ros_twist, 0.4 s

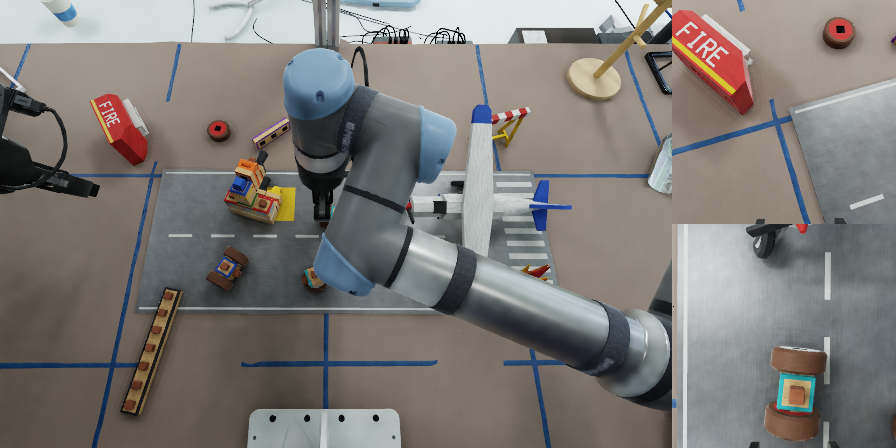R 490 -1 98, 0 1 -100, -100 1 0, 48. L 490 411 172, 24 -10 -97, -31 -95 2, 49. Camera 226 -18 691, 35 -1 -94, -1 -100 1

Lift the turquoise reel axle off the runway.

right_twist: {linear: {x: 0.002, y: -0.001, z: -0.003}, angular: {x: -0.01, y: 0.00, z: -0.01}}
right_gripper: {position: 0.048}
left_twist: {linear: {x: 0.000, y: 0.000, z: 0.000}, angular: {x: 0.00, y: 0.00, z: 0.00}}
left_gripper: {position: 0.048}
